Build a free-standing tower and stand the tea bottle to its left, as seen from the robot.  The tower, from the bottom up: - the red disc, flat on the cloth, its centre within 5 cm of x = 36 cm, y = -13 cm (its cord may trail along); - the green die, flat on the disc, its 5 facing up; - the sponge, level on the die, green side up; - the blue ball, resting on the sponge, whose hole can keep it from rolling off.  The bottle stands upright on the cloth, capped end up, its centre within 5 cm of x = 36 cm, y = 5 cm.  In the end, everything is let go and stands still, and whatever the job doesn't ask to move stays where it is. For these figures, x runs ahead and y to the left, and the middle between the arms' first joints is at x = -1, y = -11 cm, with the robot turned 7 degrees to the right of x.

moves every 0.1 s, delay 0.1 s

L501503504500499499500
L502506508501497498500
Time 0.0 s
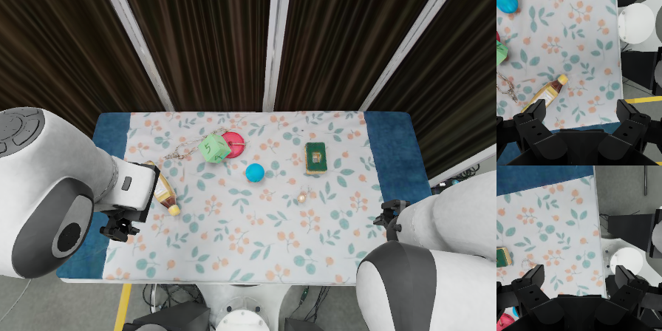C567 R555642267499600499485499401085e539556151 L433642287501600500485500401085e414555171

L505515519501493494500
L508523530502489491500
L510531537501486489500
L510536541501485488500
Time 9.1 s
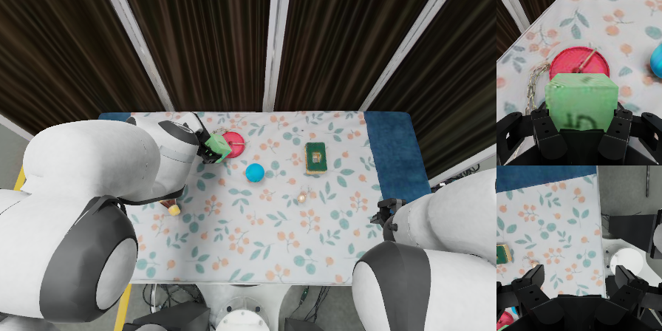C567 R552642270500600501491501400085e540555153 L461704356546584528552500414059e435569259

R470522538501479498500 L493460492
R474520536500481498500 L492461489
R474520538500480498500 L491462484497499500490
R474520540501480498500 L490463480495498500490
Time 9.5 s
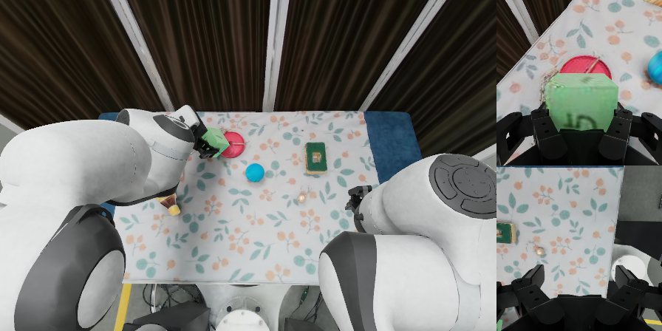C567 R544647279502600503510503401085e542552161 L459695357545584530552503415059e434565255

R477518537501481499500 L491468478495498500490
R475519538501480498500 L490471475494496500490
R475519539501479498500 L490474471493494501490
R477518537501481498500 L491478471493494501490
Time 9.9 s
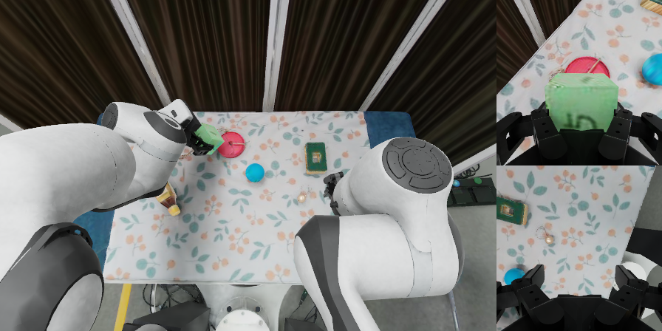C567 R536652288502600506529505404085e543549172 L455687355543585530556502417059e432561249

R475519538501481497500 L489482468492492501490
R475520540501480497500 L486486466492491502490
R476519538501481497500 L485489468492491503490
R475520539501480497500 L483490467492489503490
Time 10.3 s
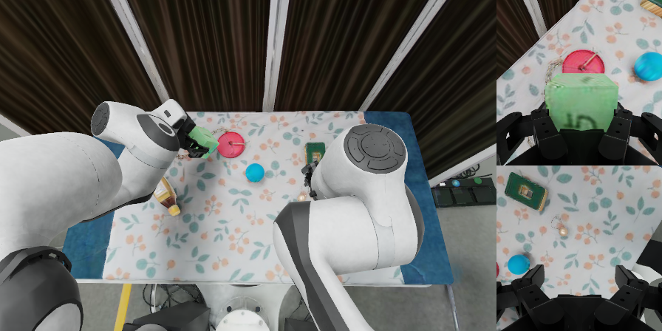C567 R528656297502600508546506411085e542548183 L451684349540587528562498421059e430557243

R474521541502479497500 L483491466492488504490
R476520538502481497500 L484492468493488504490
R474521539502480497500 L484492466493488504490
R473521541502479497500 L483492466492487503490
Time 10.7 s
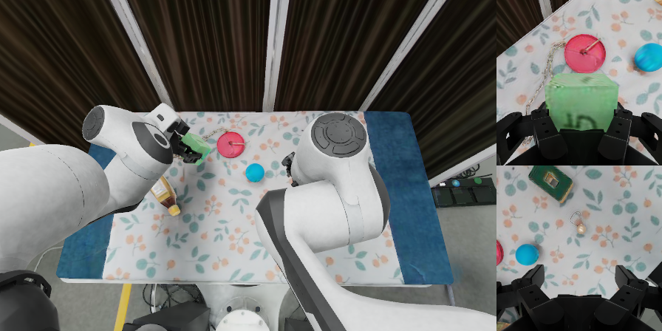C567 R521661306503599510561506421085e541548194 L446683343533590527570496429059e428555238

R475519538502481498500 L485492468493488503490
R474520540502480498500 L484492467493488503490
R473521541502479498500 L483492466493487503490
R475519539502481498500 L485493467493488503490
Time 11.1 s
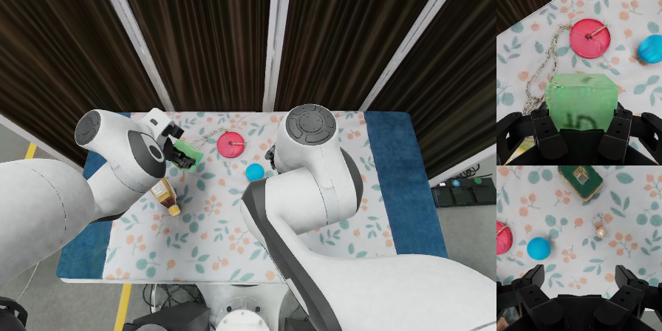C567 R514666315503599512575506434085e539550205 L441682337527593525578494437059e426552233

R473520540502480498500 L484493467493488503490
R471521542502479497500 L484493466493487503490
R473520540502481498500 L485493468493488503490
R471521541503480498500 L484493467493487503490
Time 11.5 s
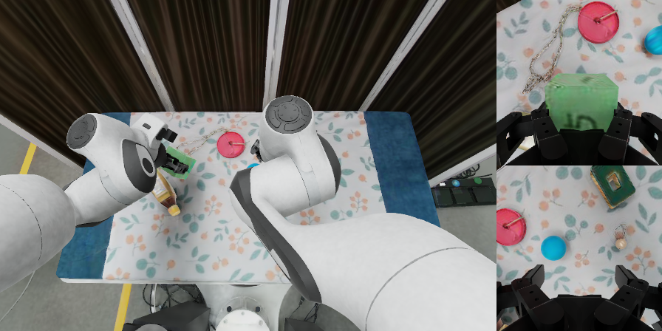C567 R505671325502599514587505452085e537554217 L435681330520596521585494448059e423550228

R470522543503479498500 L483494465493487503490
R473520540503481498500 L483494467493488502490
R472520541503480498500 L482495465492487502490
R470521542503479498500 L481495463492487502490
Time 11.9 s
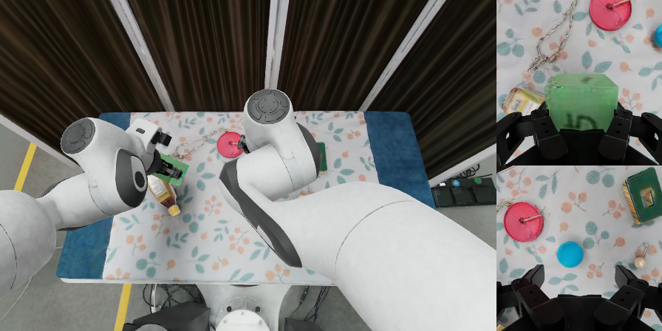C567 R499675333501599516594505466085e535558226 L431681325515597520590495457059e421549223

R472519540503481498500 L483495465492488502490
R471520541503480498500 L482494463491487502490
R469521543503479498500 L482494462491487503490
R472519541503481499500 L484494464491488503490
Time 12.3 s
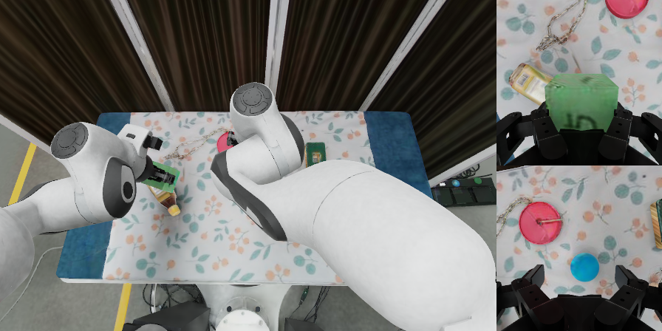C567 R491680342500598518599503485085e533564235 L425680319511598515595495468059e419548218

R470520542503480499500 L484495464491487503490
R470521544503479499500 L483495463491486503490
R472519541503481499500 L484496465492487503490
R471523541503483499500 L483495465492488504490
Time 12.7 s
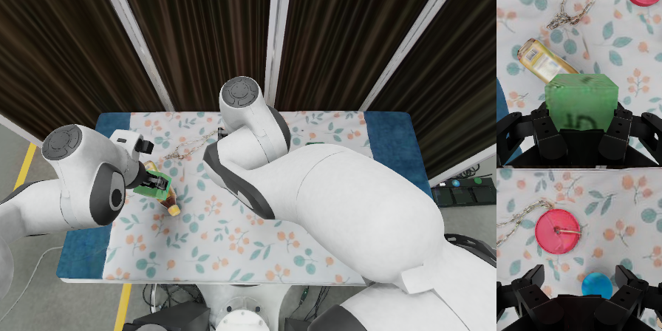C567 R484684351497598520600502504085e531571243 L421679313507599510598496479059e417548213

R472525541503484498500 L484495466492489504490
R473525539502485498500 L485495467492489504490
R480519530501490499500 L489496473494492503490
R484518527501493499500 L491497475495493502490
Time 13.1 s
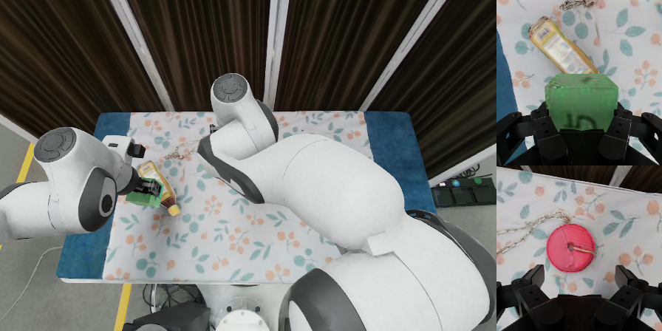C567 R477691360495597522599501517085e528580250 L417678308504600506599497488059e417548209

R488516523500495499500 L492498477495494502490
R489515521500495498500 L493498478495494503490
R490514519500496498500 L493498479495495503490
R490512517500496498500 L494498480495495503490
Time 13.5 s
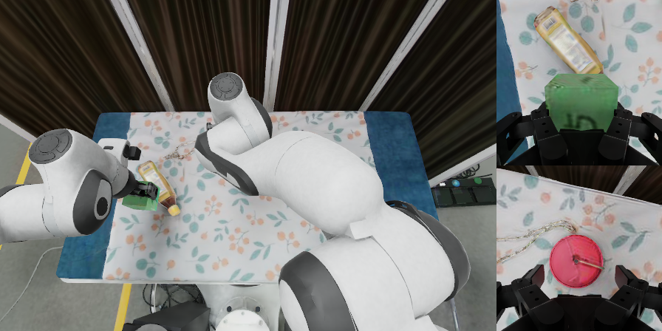C567 R474695364494597522598501520085e527586254 L415678306503600504600497492059e417547208

R492510515500497498500 L494498481496496502490
R494509513500497498500 L494498482496496502490
R495508512 L494498482496496502490
R496508512 L494498482496496503490
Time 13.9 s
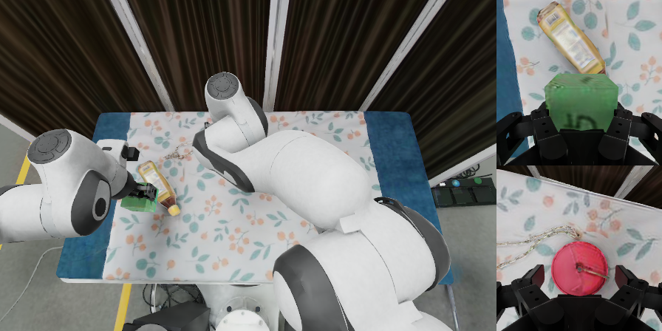C567 R472698367494597522598501522085e526590257 L414678305503600503600498494059e417547207

R496509512 L494498482496497503490
R497507510 L495498482496497502490
R498505508 L496498483497497502490
R499503507 L496498484497497502490
